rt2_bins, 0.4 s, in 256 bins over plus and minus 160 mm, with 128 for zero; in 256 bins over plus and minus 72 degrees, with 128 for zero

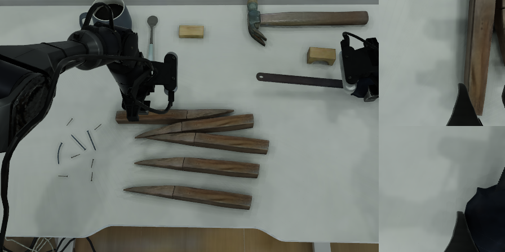R 436 -356 57, 1 1 -100, 99 13 1, 47. L 397 123 76, 2 -8 -100, -100 2 -2, 40. Camera -5 0 842, 41 3 -91, 0 -100 -3

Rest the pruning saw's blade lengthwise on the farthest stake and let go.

0 128 128 128 128 128 128 248 128 128 128 128 128 128 156
